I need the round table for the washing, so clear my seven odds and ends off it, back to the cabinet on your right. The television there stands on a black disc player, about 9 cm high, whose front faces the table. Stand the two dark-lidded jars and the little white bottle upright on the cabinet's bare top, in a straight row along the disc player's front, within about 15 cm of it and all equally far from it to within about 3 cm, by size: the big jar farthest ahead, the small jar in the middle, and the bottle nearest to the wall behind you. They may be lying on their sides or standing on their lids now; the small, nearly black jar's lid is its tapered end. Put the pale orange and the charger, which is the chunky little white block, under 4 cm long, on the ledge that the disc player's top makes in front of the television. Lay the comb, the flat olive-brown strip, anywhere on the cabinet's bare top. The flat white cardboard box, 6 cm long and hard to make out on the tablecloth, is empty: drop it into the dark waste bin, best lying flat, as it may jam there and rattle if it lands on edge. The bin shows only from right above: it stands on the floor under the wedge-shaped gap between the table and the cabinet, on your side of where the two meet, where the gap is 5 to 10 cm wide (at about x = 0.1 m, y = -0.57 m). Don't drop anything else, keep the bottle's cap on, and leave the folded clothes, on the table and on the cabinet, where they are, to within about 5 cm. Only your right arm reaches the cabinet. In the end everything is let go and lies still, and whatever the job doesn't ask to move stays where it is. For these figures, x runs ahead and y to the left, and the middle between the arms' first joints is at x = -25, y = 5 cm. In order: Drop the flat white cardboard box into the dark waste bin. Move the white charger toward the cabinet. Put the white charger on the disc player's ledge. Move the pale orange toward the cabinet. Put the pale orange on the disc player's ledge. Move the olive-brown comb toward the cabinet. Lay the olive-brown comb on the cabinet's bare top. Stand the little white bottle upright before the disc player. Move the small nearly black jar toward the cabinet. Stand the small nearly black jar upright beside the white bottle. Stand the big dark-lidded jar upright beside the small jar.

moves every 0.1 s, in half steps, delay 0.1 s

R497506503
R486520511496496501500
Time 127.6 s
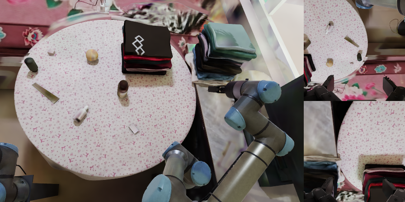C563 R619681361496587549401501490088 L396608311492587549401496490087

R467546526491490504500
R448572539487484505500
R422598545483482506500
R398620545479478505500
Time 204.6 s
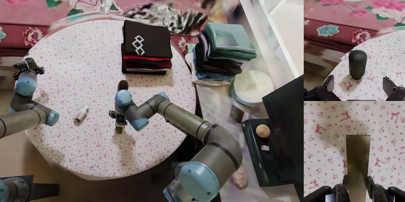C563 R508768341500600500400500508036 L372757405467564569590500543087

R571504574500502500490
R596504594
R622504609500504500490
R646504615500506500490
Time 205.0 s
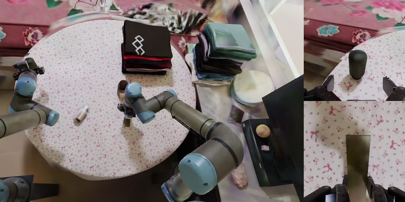C563 R521769354500600500400500509036 L372757405467564569590500543087

R671506616500506500490
R695508610500506500490
R715508599500506500490
R731506583500508500490
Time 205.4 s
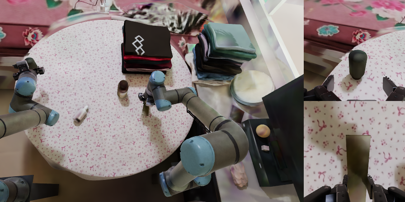C563 R553770375501600500401501512036 L372757405467564569590500543087

R741506564500508502490
R748506542500506502490
R749508519500506500490
R746508496500506500490
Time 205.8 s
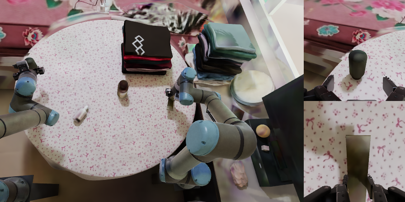C563 R596772386500600500401500517036 L372757405467564569590500543087

R737508475500508500490
R720506456500506500490
R700506443500506500490
R678506435
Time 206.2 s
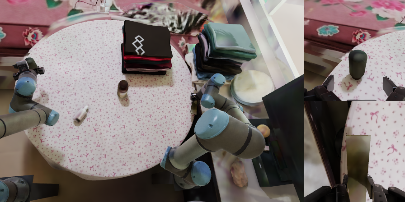C563 R633773382500600500402500521036 L372757405467564569590500543087

R654504431502504500490
R627504435501504498490
R601502441
R573502454
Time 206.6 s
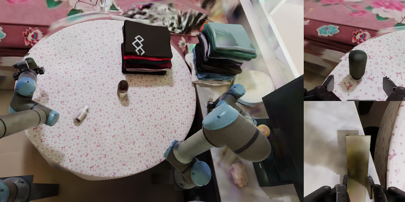C563 R663774370500600500403500523036 L372757405467564569590500543087

R544502469500502500490
R518500488
R503500497
hold
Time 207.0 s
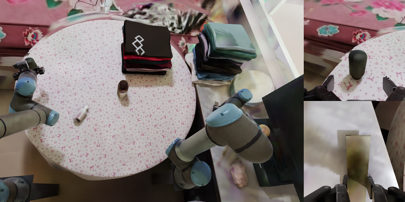C563 R672774364500600500403500525036 L372757405467564569590500543087

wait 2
R500510500
R500522500
R500528500
R500524500
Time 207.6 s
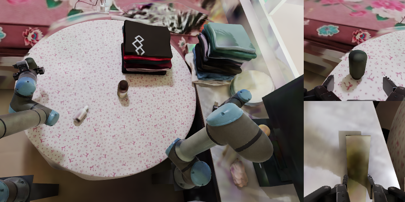C563 R673776364500600500403500525036 L372757405467564569590500543087

R500516500
R500512500
R498508500500500502525
R498506500500500502525
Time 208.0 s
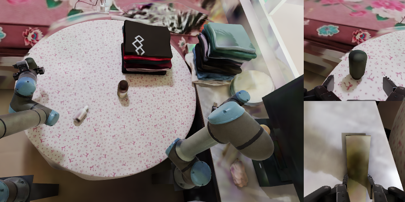C563 R673779364500600500403500525036 L372757405467564569590500543087

R500504498498500500525
R500502498498500500520
R500480498498500500508
R500456502
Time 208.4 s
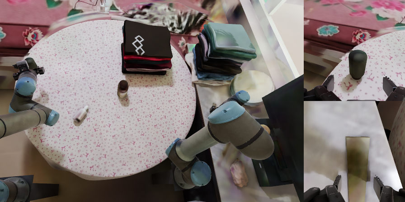C563 R672779364500600500403500525061 L372757405467564569590500543087

R500432502500500500527
R498426500500500498527
R490414502501500498527
R486408501500500498515
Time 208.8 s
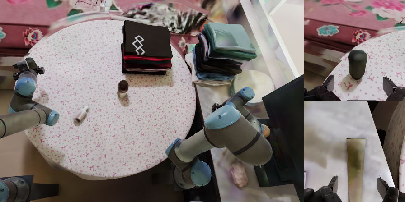C563 R672770364499600500403499525073 L372757405467564569590500543087

R478394503
R472388504
R460380505
R454378505
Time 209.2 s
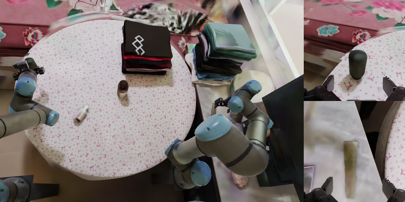C563 R668752365500600499403500525088 L372757405467564569590500543087

R444378505
R440382506
R434390507
R434398507
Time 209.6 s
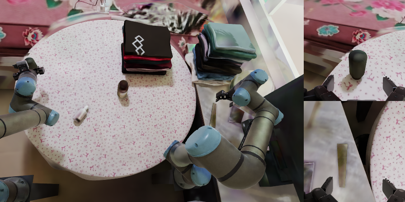C563 R659731366500600499403500525088 L372757405467564569590500543087

R438408506
R440418506
R444428505
R446434505
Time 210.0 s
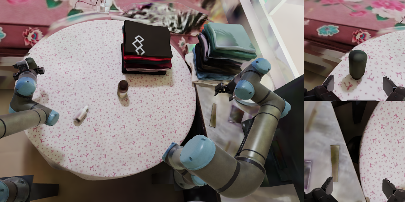C563 R646712367500600499403500525088 L372757405467564569590500543087

R467458502
R486480501
hold
hold
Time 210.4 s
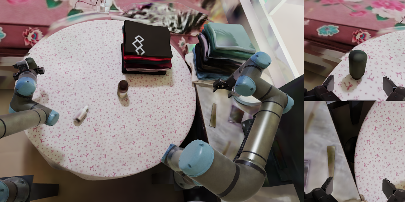C563 R640706367500600500403500525088 L372757405467564569590500543087

R497500503500496500500
R487502513500490502500
R470508530501478506500
R450512549502466510500
R431516564501454512500
R411520574501444514500
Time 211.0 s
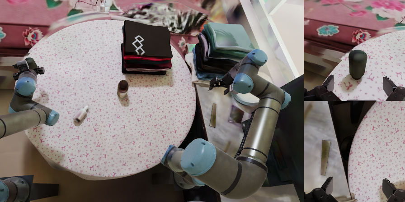C563 R634707373496600500401496510088 L372757405467564569590500543087

R390528581500434518500
R367534583503426520500
R345538584503420522500
R326544580504416524500
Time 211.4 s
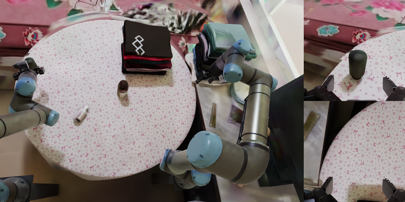C563 R614712388485599497406485469088 L372757405467564569590500543087

R308550574504412528500
R290556560505408530500
R274560545505406532500
R260566528505406532500
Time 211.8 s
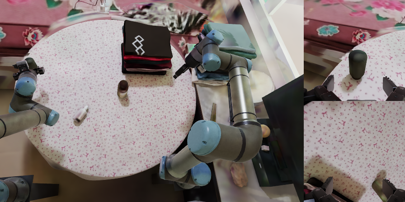C563 R584720399474596490434474429088 L372757405467564569590500543087

R253570509506408534500
R248574485506408535500
R252576466507410537500
R255580445507414537500
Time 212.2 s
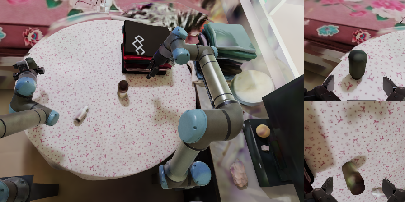C563 R534733401463589473498470405088 L372757405467564569590500543087

R265580428505420538500
R278580413505424538500
R296578402502430536500
R315574394502436534500
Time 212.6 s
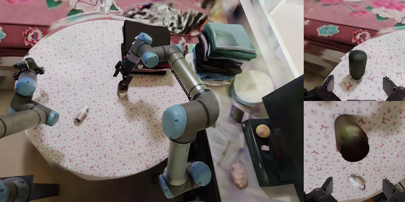C563 R493747388461581456551479416088 L372757405467564569590500543087

R335568395501442531500
R360562395501450529500
R385554406500458525500
R409546419499468521500
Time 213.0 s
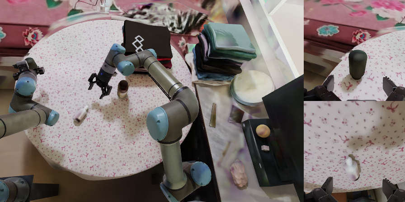C563 R464759369463574443579493439088 L372757405467564569590500543087

R434534439499476515500
R462522462500486508500
R484510483501494504500
R495504495
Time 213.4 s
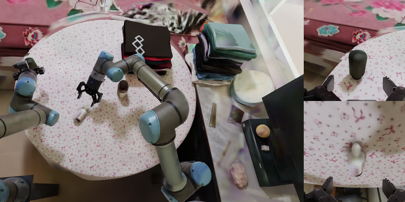C563 R453764359465571438587500451088 L372757405467564569590500543087

hold
hold
hold
R497512495500498498484
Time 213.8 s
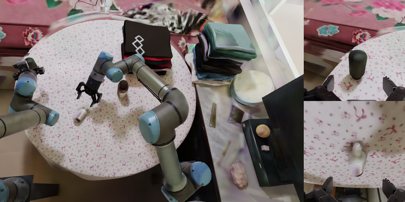C563 R452765359465571439587501451088 L372757405467564569590500543087

R496520491500496498484
R495528489500496498484
R496528491
R494530491
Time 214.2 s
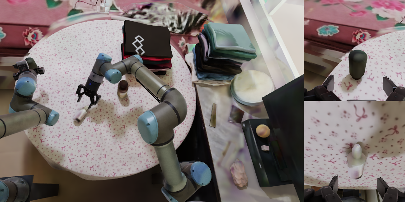C563 R452768357467571438588500453072 L372757405467564569590500543087

R495530489
R495528489
R495528489
R494530491
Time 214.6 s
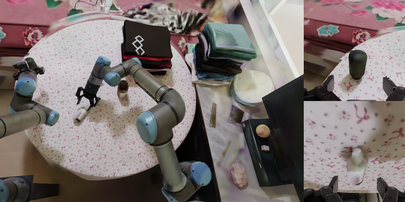C563 R451773356467571438588500453072 L372757405467564569590500543087

R496530491
R495530489
R495530489
R493530489
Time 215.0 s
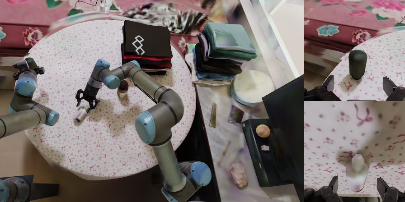C563 R450778354467571438588500453072 L372757405467564569590500543087

R496530491
R496526491
R496522491
R496516493
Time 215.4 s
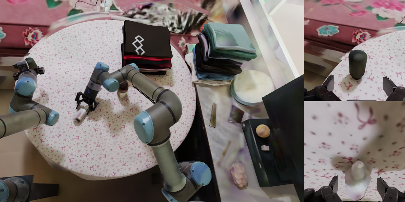C563 R449782352467571438588500453072 L372757405467564569590500543087

R499512494
R500508498500500500460
R500506498500500500460
R500502498500500500460
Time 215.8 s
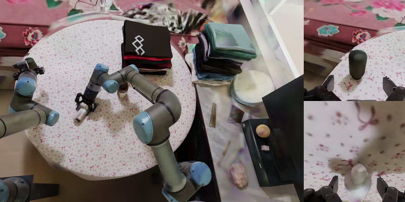C563 R449784352467571438588500453064 L372757405467564569590500543087

R500500498498500500460
R500496500498500500460
R500494500500500500461
R500476502502500500461
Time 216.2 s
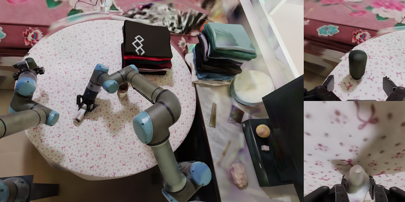C563 R449784351467570437588499453040 L372757405467564569590500543087

R500458502502500500461
R500436502
R501426504
R507410503
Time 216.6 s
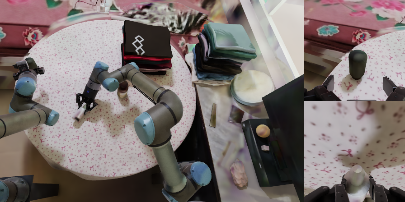C563 R449777351467571437588499453039 L372757405467564569590500543087

R511402504
R520388506
R527384508
R539374507
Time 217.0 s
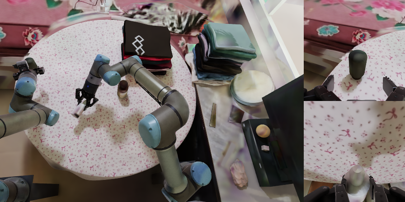C563 R451760351467571437588499453039 L372757405467564569590500543087

R547374507
R557372507
R562376508
R565384507
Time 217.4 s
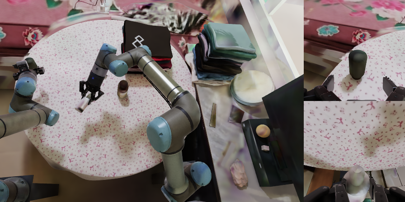C563 R460738352467571437588499453039 L372757405467564569590500543087

R565392507
R563406508
R562412508
R559424507
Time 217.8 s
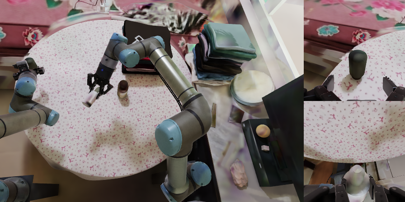C563 R470722353467571437588499453039 L372757405467564569590500543087

R557428505
R536456504
R515478503
R500496502
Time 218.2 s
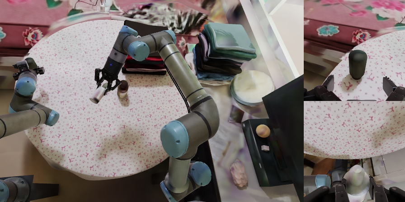C563 R480710354467571437588499453039 L372757405467564569590500543087

hold
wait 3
R511504510500502498490
R537518534503506495490
R581538571507514488490
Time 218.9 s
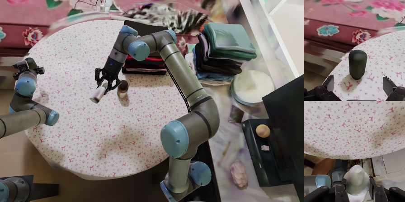C563 R481710355467571438588499452039 L372757405467564569590500543087

R628560606512522481490
R677574633516530472490
R726588646517536467490
R773598647519544460490
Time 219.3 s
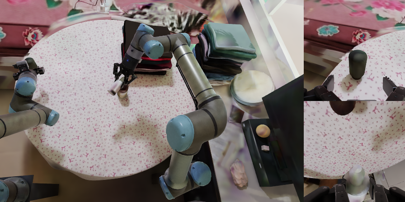C563 R505720374469580449580493440039 L372757405467564569590500543087

R688566591512530473490
R714568581511536469490
R766576573512542462490
R743568562511540467490
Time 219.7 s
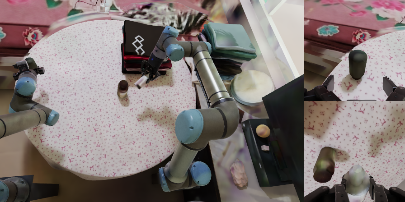C563 R545734393476590463562484423039 L372757405467564569590500543087

R757562534510542463490
R797566506508550455490
R770560502507546459490
R765550466505548460490
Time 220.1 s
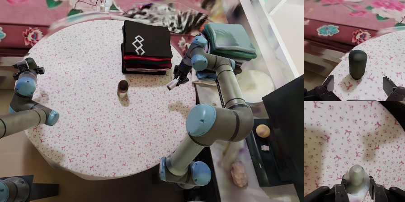C563 R598747400492596474531478408039 L372757405467564569590500543087

R789548428505554454490
R760542428502550458490
R739532398501550459490
R742526361498556455490
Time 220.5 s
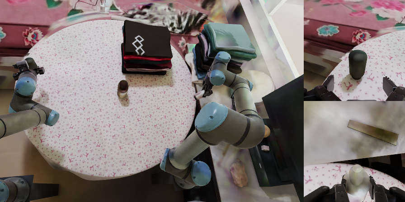C563 R643754390509597476497477403039 L372757405467564569590500543087

R718526369497550460490
R684514350495548460490
R672508322494552458490
R652506335493546463490
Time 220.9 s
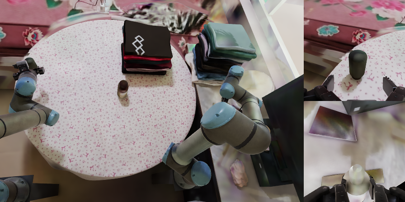C563 R681758365525592469461480410039 L372757405467564569590500543087

R615498335492544467490
R598494323490546465490
R613490264487560456490
R575486293487550462490
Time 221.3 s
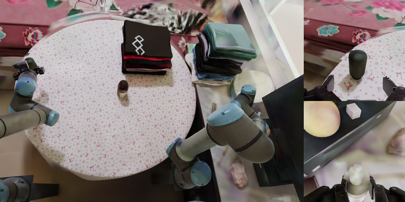C563 R702758337534584457435488425039 L372757405467564569590500543087

R544484329487540470490
R521486372489530478490
R508492422493518487490
R502498465499508494490
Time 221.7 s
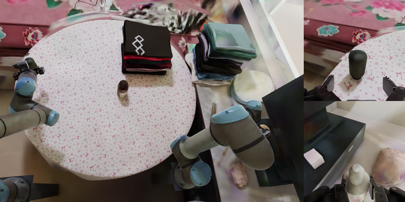C563 R713754303537572440415499447039 L372757405467564569590500543087

R500502492
hold
R498502499
R498502499
